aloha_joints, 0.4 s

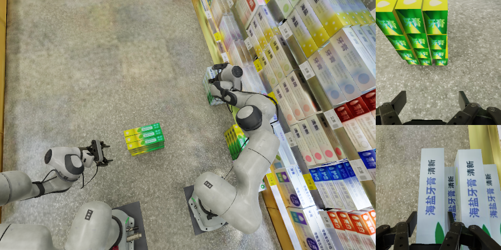R joints 128 -82 -144 -67 -49 156 -8, 733 -555 175, 40 0 -92, -1 -100 0, 54. L joints 67 67 -31 -133 23 170 110, 390 238 120, 3 -58 -81, -100 -5 0, 88. Camera 101 -24 1317, 28 -21 -94, -26 -96 13
[1.171, 1.165, -0.543, -2.324, 0.404, 2.961, 1.922, 1.00, 2.230, -1.439, -2.517, -1.170, -0.847, 2.731, -0.134, 0.62]

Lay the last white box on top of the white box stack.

[1.171, 1.165, -0.543, -2.324, 0.404, 2.961, 1.922, 1.00, 2.140, -1.199, -2.533, -1.488, -0.881, 2.795, -0.022, 0.75]
